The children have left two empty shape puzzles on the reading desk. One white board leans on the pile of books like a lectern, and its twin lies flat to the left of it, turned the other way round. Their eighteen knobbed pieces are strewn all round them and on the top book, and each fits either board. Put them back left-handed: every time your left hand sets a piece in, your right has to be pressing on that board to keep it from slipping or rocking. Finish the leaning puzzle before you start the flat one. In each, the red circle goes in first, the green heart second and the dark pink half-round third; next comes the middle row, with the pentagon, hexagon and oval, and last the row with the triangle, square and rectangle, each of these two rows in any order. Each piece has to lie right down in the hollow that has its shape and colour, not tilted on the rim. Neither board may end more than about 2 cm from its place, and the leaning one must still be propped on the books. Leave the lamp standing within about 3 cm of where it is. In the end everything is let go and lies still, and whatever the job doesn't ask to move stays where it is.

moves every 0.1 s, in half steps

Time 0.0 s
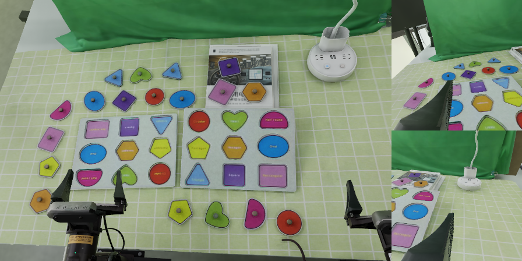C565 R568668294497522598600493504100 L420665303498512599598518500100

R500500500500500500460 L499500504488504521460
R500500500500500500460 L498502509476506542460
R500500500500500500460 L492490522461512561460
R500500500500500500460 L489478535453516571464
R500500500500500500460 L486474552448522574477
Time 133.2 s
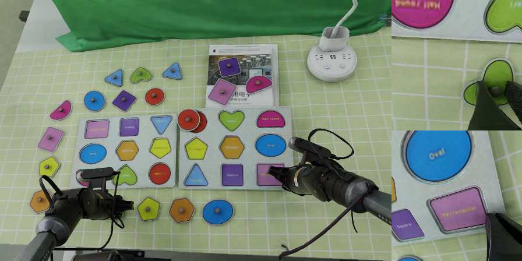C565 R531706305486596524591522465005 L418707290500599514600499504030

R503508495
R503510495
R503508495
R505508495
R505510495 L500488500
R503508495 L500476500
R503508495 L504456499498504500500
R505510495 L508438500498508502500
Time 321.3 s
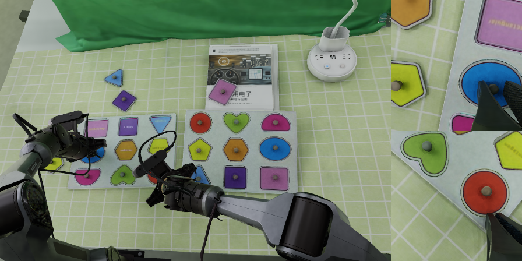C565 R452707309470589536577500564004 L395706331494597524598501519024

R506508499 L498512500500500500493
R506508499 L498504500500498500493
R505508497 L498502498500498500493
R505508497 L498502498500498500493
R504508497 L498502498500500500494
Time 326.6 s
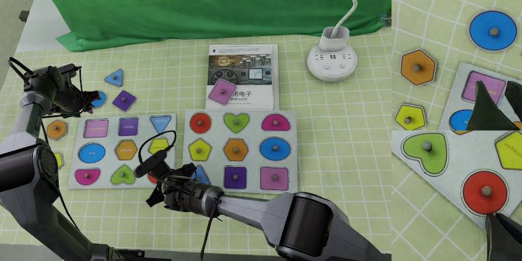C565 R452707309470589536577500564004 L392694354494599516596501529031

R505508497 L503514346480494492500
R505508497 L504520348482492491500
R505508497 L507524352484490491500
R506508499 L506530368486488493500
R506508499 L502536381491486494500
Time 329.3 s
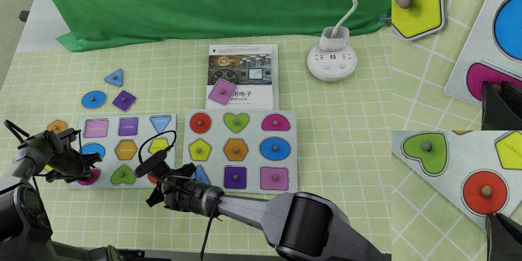C565 R452707309470589536577500564004 L395707313500600499593500538015

R506508499 L501508496496500501494
R505508497 L501508496496500499495
R505508497 L501498496498500500495
R505508497 L500486498500500500495
R505508497 L500474498498500500506
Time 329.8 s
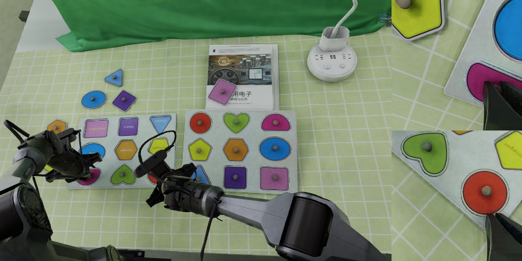C565 R452707309470589536577500564004 L394707313500600499593500538012

R505508497 L500460500
R506508499 L486450493500494500500
R506508499 L473446487500488500500
R505508497 L429462472502470502500
R505508497 L396478458502456502500
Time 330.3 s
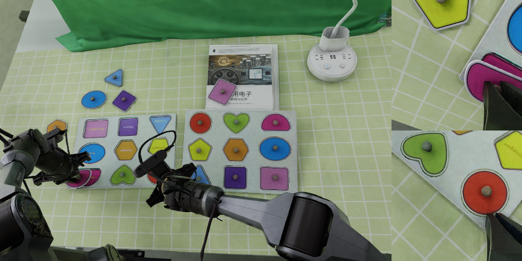C565 R452707309470589536577500564004 L388701309500600498588501548012

R505508497 L374498452505450503500
R506508499 L370510453507450505500
R506508499 L407524462503462504500
R505508497 L441530471502474500500
R505508497 L471526488502488500500
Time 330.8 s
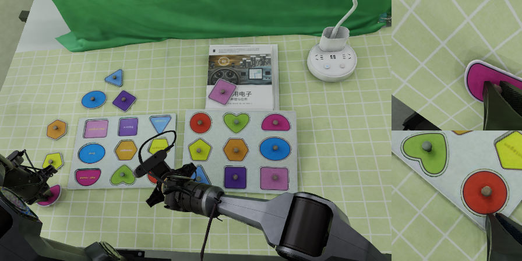C565 R452707309470589536577500564004 L369705299500600497570502571012

R505508497 L485522499
R506508499 L495512503
R506508499 L499504504
R505508497
R505508497
R505508497
R505508497
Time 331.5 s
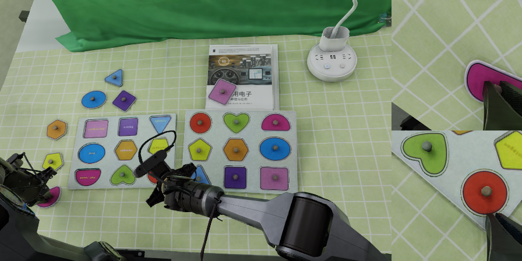C565 R452707309470589536577500564004 L368708299500600498569501572012

R505508497
R506508499
R506508499
R505508497
R505508497 L498498500500500500520
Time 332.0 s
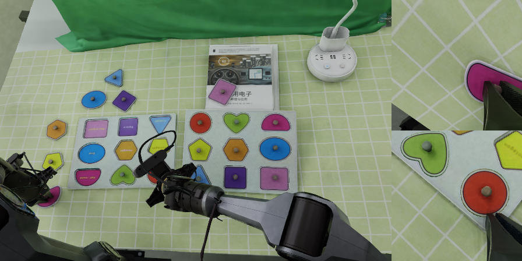C565 R452707309470589536577500564004 L368708299500600498569501572015

R505508497 L498498500500500500520
R506508499 L498498500500500500513
R506508499
R506508499
R505508497
R505508497
R505508497 L500488500
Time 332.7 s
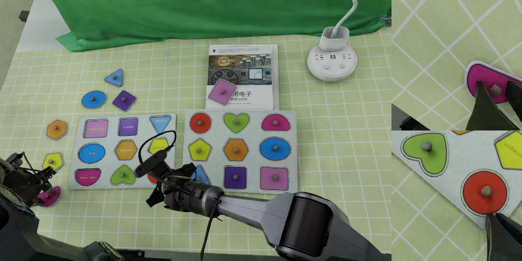C565 R452707309470589536577500564004 L367707300500600499569501572031

R505508497 L500476500
R505508497 L506450499503492504500
R505508497 L514426499503484505500
R505508497 L540402508517474515500
R505508497 L567388517527466521500
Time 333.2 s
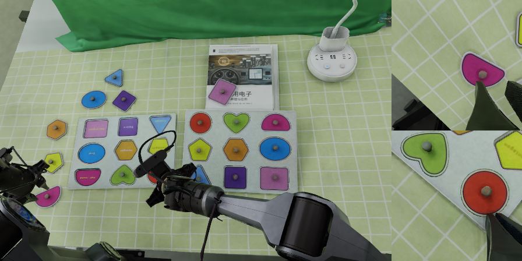C565 R452707309470589536577500564004 L370694301493600505562500578031

R506508499 L605406526532472516500
R506508499 L630432527530478508500
R505508497 L646470527522490496500
R505508497 L653496528512498487500
R506508499 L648530527494506483500
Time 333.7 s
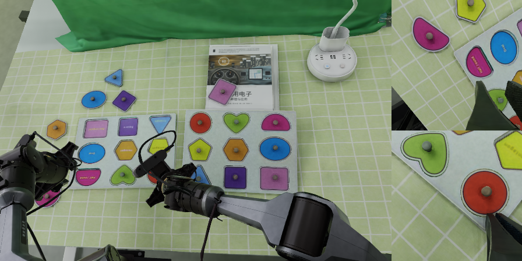C565 R452707309470589536577500564004 L397683309492597522555487582031

R506508499 L644554524480512484500
R505508497 L621580524469520488500
R505508497 L601600526464528493500
R505508497 L566592513471524498500
R505508497 L539576502480516502500
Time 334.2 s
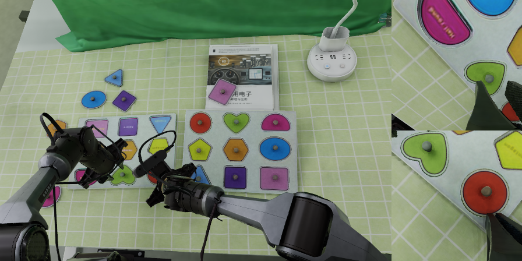C565 R452707309470589536577500564004 L418698313501600503565497576031

R506508499 L518544496490508502500
R506508499 L507524494495504503500
R505508497 L501510494
R505508497 L501508494
R505508497 L499508494
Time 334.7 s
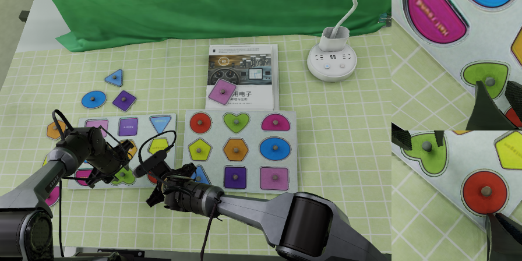C565 R452707309470589536577500564004 L420703313501600499567500574031

R505508497 L501506494
R505508497 L499506494
R506508499 L499504496
R506508499
R505508497
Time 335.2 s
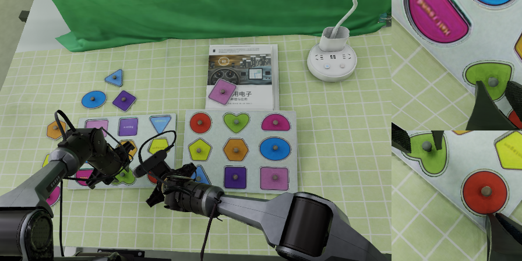C565 R452707309470589536577500564004 L420703313500600498568501573031

R505508497
R505508497
R506508499 L500512498500500500495
R506508499 L497524496500500500495
R505508497 L497526496500500500493
R505508497 L498522500500500500493
R505508497 L496512503500500500493
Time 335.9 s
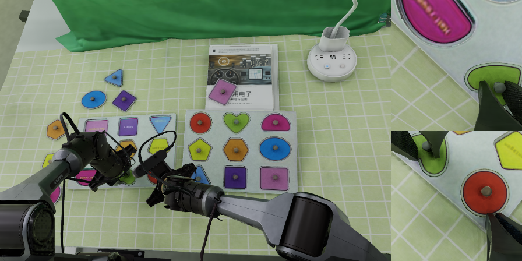C565 R452707309470589536577500564004 L421707312500600498568501573022

R506508499 L496506503500500500493
R505508497 L496506501500500500493
R505508497 L498504498498500500493
R505508497 L497504496498500500494
R505508497 L497504495496500501495
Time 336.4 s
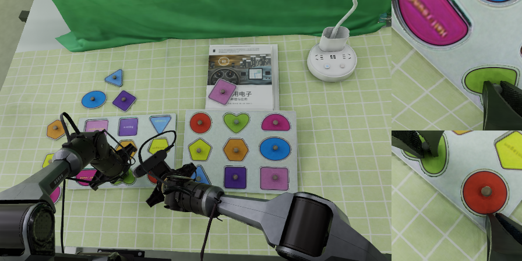C565 R452707309470589536577500564004 L421707313500600500568500573013

R506508499 L497496496498500500495
R506508499 L498488498498500500495
R506508499 L498474500498500500495
R505508497 L498462500500500500506
R505508497 L491450487500494500500
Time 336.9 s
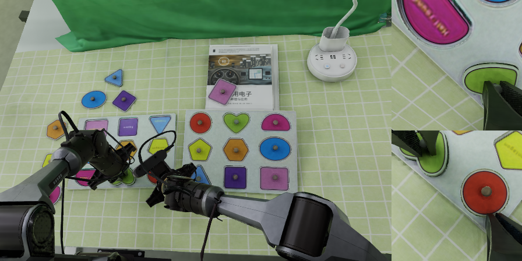C565 R452707309470589536577500564004 L420705312500600498568502573012

R505508497 L485446477500488498500
R505508497 L464462452502472498500
R505508497 L447478429504458497500
R505508497 L436502415506446499500
R506508499 L436518415510442500500
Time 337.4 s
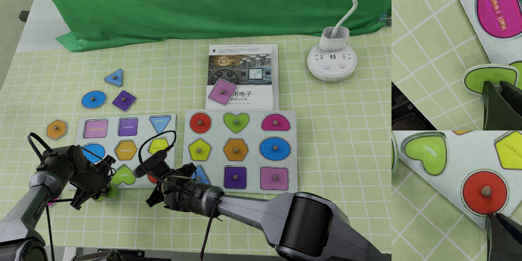C565 R452707309470589536577500564004 L411702299500600497550503587012

R506508499 L456526433506454501500
R505508497 L476528450502468500500
R505508497 L491524475502484500500
R505508497 L496518493504490499500
R506508499 L499508504506494499500
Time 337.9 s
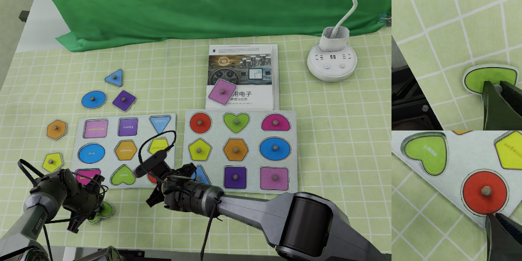C565 R452707309470589536577500564004 L406707290500600497535503594012

R505508497 L499502506504496499500
R506508499 L501500506
R506508499 L501498504
R505508497 L501498504
R505508497 L501498504
R505508497 L501498504
R506508499 L501498504
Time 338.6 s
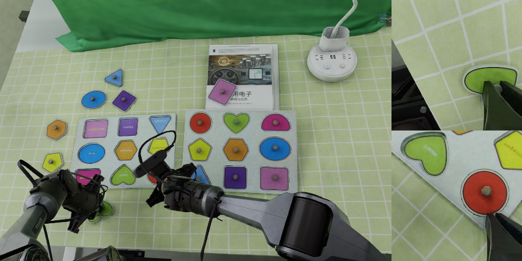C565 R452707309470589536577500564004 L406708290501600497534502594012

R506508499
R505508497
R505508497
R505508497 L500500502502500500520
R506508499 L500498502502500500520
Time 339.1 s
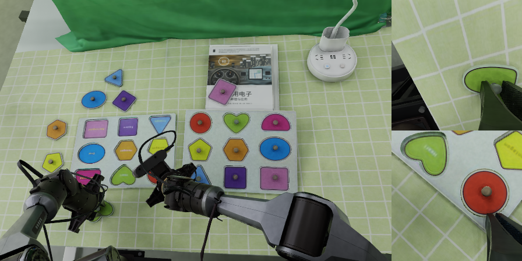C565 R452707309470589536577500564004 L406708290501600498533502594024

R506508499 L500498500500500502513
R505508497
R505508497
R505508497
R505508497
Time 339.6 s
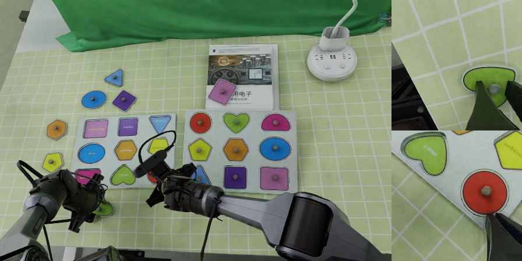C565 R452707309470589536577500564004 L406707290501600499532501595031

R506508499 L500488498
R506508499 L500478500
R506508499 L500480500
R505508497 L498486502
R505508497 L498492502
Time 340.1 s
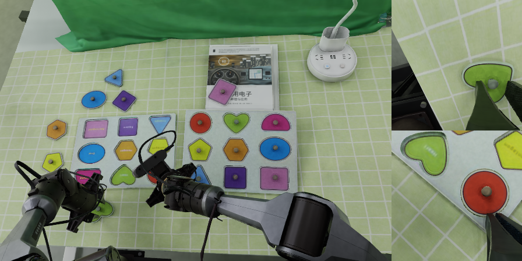C565 R452707309470589536577500564004 L406705290500600499533501594031

R505508497 L498494502
R500496500 L504476497505522503500
R496484503 L507456494507544507500
R496470503 L517454494513576514500
R495454503 L524460497518596519500
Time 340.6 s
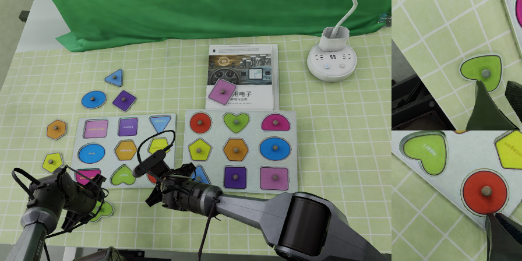C565 R453707309472590535577499564004 L408699290496600506556497583031

R487436515507474494500 L528474498520606520500
R477416527515446493500 L532484496517610523500
R465416570527426494500 L532490498515612523500
R463426612534418497500 L533492500513614526500
R462444646544418497500 L533494503512616528500
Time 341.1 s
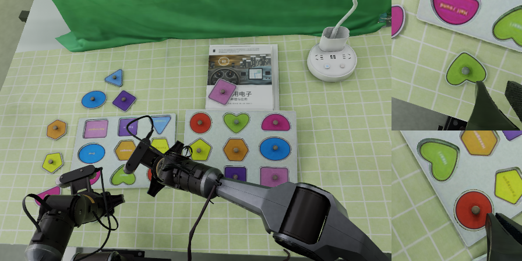C565 R449700319466588532545486588004 L415695290492597523598503520031

R461460661551418498500 L534494507512616530500
R462472665552436504500 L535494511510616531500
R462476667553452510500 L538496515509616533500
R473490626537476513500 L538498517505616534500
R481500588523490512500 L538498519505616536500
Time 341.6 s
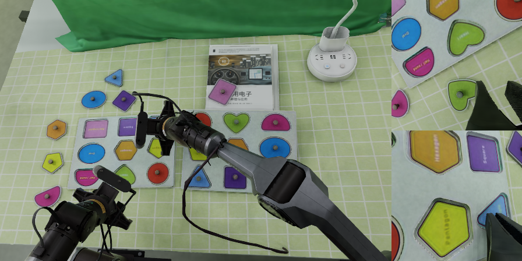C565 R445706349454580540511461591004 L422694292496594535579524444031

R487486546511498512500 L539500521502616538500
R486468523508500511500 L539502523500618541500
R490468510506500507500 L540502527499618543500
R492468510504500507500 L543498530499616543500
R492468510504500507500 L546498534499616543500
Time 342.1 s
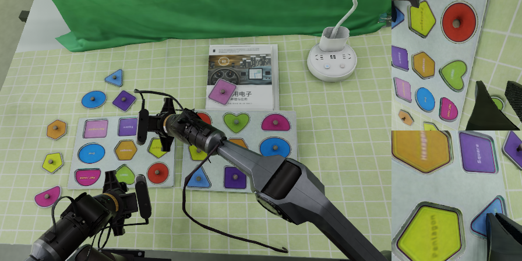C565 R443707352452578541511459591004 L430694295497593536504536407031

R492468510503500505500 L544500536497616544500
R494470509503500505500 L544504538497616546500
R497472507 L545506540497616546500
R501480504 L544508546497614547500
R501482504 L545508552495614548500
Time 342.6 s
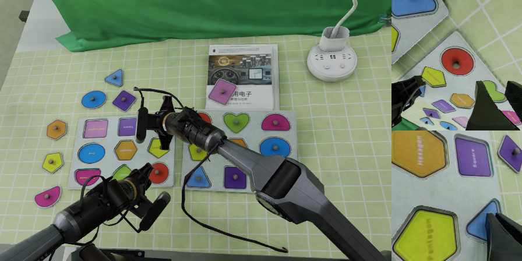C565 R443706353451577541512459590004 L438695302495593535427521434031

R498484502 L550514563498600541500
R498486500 L552518575499584535500
R498490500 L535532562496548521500
R500496500 L518544547495520513500
L505534524495504507500
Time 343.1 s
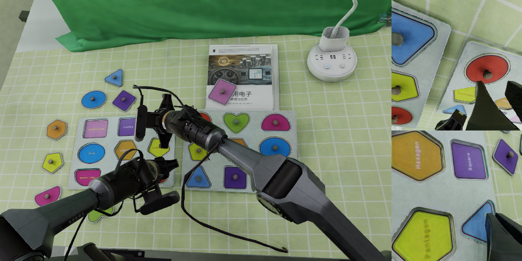C565 R442704353450576542512458590004 L444701313491594534404501471031

L500520512
L502506508
L501504506
L501504506
L501504506
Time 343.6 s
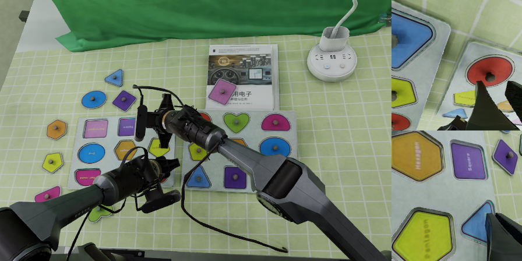C565 R442704353450576542512458590004 L444702314490594534404500471031

L501502504
hold
hold
hold
R500506502 L497514495498500500495
R501512504 L494526489498500502495
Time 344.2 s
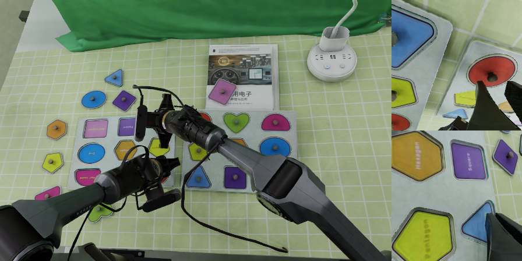C565 R442704353450576542512458590004 L445703315490594534404501471029

R501514504 L494530489498500502493
R503516504 L494528489496500503493
R501518504 L494518491498500502493
R500518502 L496510493498502500493
R500516502 L494508491498502500493
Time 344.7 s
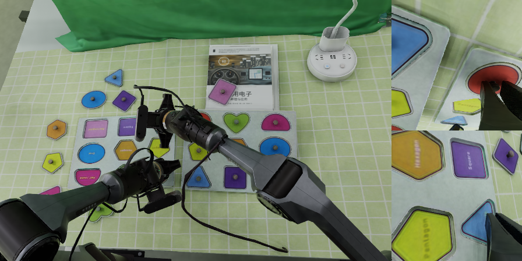C565 R443704353450576542512458590004 L444706315489594534405500470017

R500518502 L496508491498502500493
R500520502 L496508491496502501493
R502522500 L494508489496502503494
R504526499 L496496493498500502495
R506528499 L500486498500500500495
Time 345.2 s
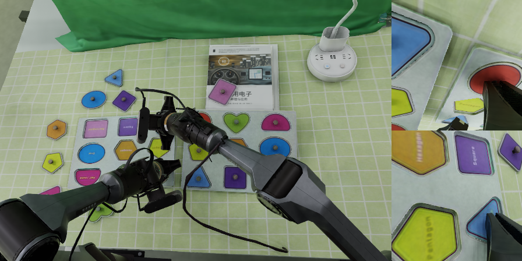C565 R443707353451576542512458590004 L445706315490594534404501471012

R504522499 L500472498500500500495
R506520499 L500458500500500500506
R505520497 L500448502
R505520497 L500446502
R505520497 L497452495
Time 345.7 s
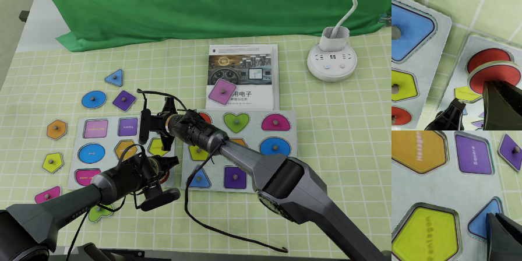C565 R443707353449575543512457590004 L444700315490594534404501471012

R505520497 L494460489
R505520497 L491466484
R505520497 L492468481
R506518499 L510458498510512498500
R504518499 L528450515518524496500
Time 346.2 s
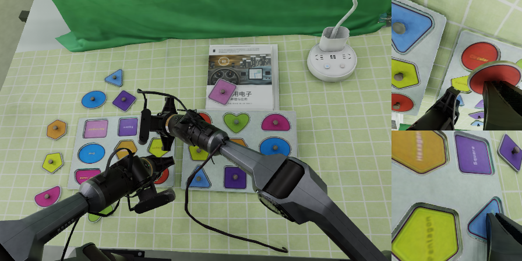C565 R443707353449575543513457589004 L443694313491593536404502473012

R504516499 L536470505528548496500
R504516499 L537492490536568497500
R504516499 L516530499525552501500
R504514499 L497556517511528506500
R504514497 L491552526499508506500
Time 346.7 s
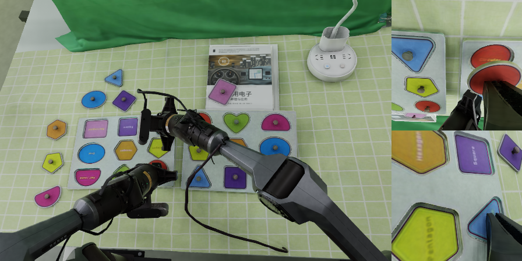C565 R443707353449575543513457589004 L446697313503587549400502502012

R504512497 L491546524495498505500
R504512499 L495524515496498503500
R504512499 L500510508
R504512499 L501498506
R504512497 L503496505
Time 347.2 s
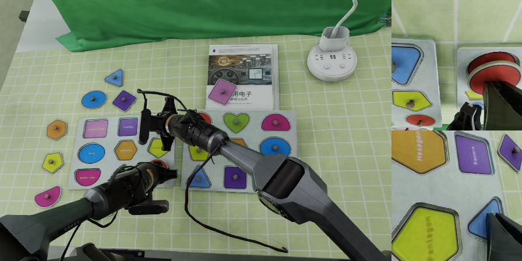C565 R443707353449575543513457589004 L445703315501588547400500502012

R504512497 L501496504
R504512497 L501496504
R504512499 L501498504
R504512499 L503498504
R504512497 L503506504
R504512497 L500512502
R504512499 L502516500
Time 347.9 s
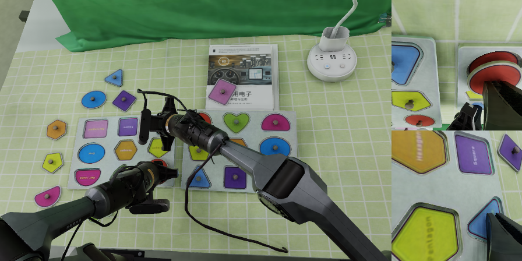C565 R443707353449575543513457589004 L445703316501588547400500502012

R504512499 L499516496
R504512499 L497514495
R504512499 L496510493
R504512497 L497506495
R504512499 L496506493
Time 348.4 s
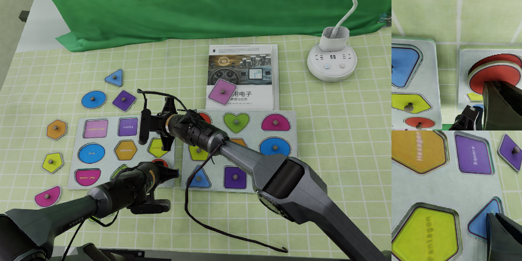C565 R443707353449575543513457589004 L445704317501588548400501502012

R504512499 L496506491
R504512499 L498504490
R504512497 L500502488
R504512497 L499502486
R504512499 L499502484
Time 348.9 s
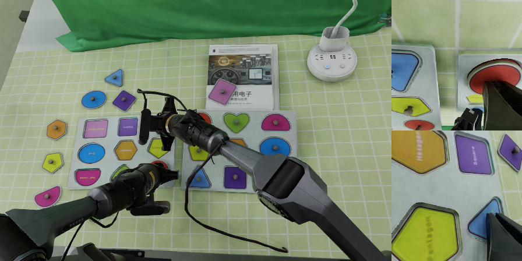C565 R443707353449575543513457589004 L445705315501588547400500502012

R504512499 L501500485
R504512497 L500498488
R504512497 L500498492
R504512499 L498498492
R504512497 L499498494
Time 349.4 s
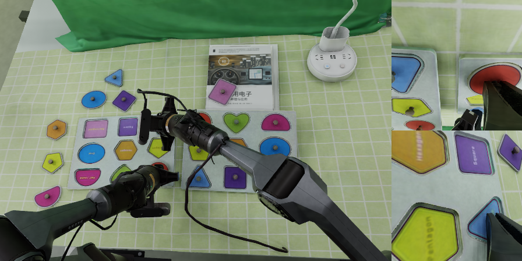C565 R443707353449575543513457589004 L445705314501588547400501502012

R504512497 L501498494
R504512499 L501498496
R504512499
R504512497
R504512499
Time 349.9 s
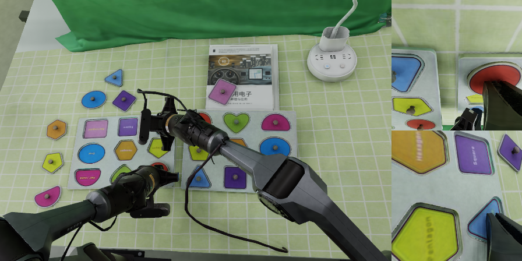C565 R443707353449575543513457589004 L445705314501588548400500502012

R504512497
R504512497 L500502498498500500520
R504512497 L500502498498500500520
R504512499 L500502500498500500513
R504512497
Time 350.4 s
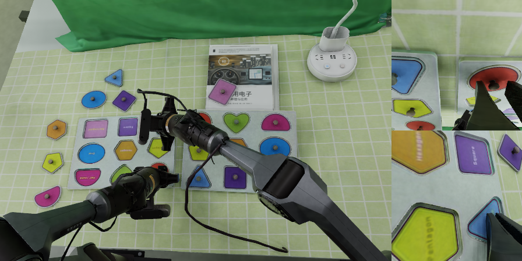C565 R443707353449575543513457589004 L445705313501588547400501502031

R504512497
R504512499
R504512499
R504512497 L498486502
R504512499 L501474504
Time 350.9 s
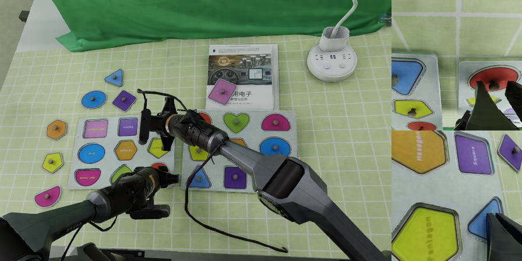C565 R443707353449575543513457589004 L445705313501589546400500503031

R504512499 L493464495500472488500
R504512497 L483458487496446478500
R504512497 L476462484495416464500
R504512499 L474468485495400454500
R504512499 L472476485498392449500
